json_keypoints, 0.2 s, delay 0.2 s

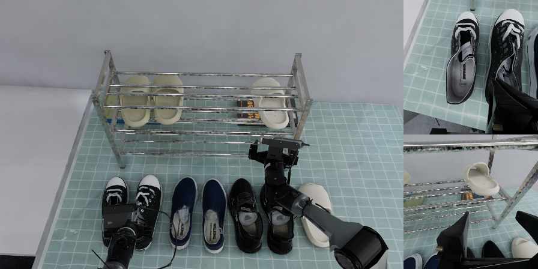R 449 -118 236, 91 -13 -40, -14 -99 1, 99. L 216 336 83, 54 14 -83, 15 -99 -7, 4. Camera -191 85 1126, 60 3 -80, 4 -100 0
{"right": {"points": [339.8, -102.4, 284.4, 456.8, -59.1, 235.5, 440.7, -176.8, 237.3]}, "left": {"points": [151.5, 319.8, 182.3, 217.8, 324.6, 81.8, 214.4, 347.8, 83.4]}}

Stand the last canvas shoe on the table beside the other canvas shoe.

{"right": {"points": [364.0, -97.2, 286.2, 485.3, -57.0, 245.9, 465.9, -175.0, 247.0]}, "left": {"points": [149.9, 319.2, 168.0, 216.1, 308.7, 65.1, 208.5, 360.2, 68.1]}}
